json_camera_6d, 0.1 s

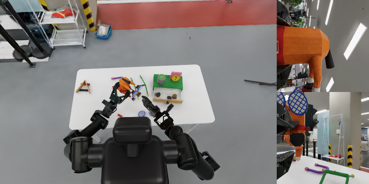R 28 47 1192, -64 -66 39, 3 49 87, 53. L -86 -64 1186, 56 -83 -1, 79 54 -29, 72. Camera 1280, 0 -47 -88
{"right": {"position": [0.028, 0.047, 1.192], "rotation": [0.767, -0.569, 0.298, 0.025, 0.491, 0.871], "gripper": 0.053}, "left": {"position": [-0.086, -0.064, 1.186], "rotation": [-0.242, -0.155, -0.958, 0.792, 0.538, -0.288], "gripper": 0.072}}

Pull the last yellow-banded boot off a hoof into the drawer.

{"right": {"position": [0.013, 0.032, 1.201], "rotation": [0.771, -0.565, 0.295, 0.027, 0.491, 0.871], "gripper": 0.052}, "left": {"position": [-0.086, -0.064, 1.186], "rotation": [-0.242, -0.156, -0.958, 0.792, 0.539, -0.288], "gripper": 0.031}}
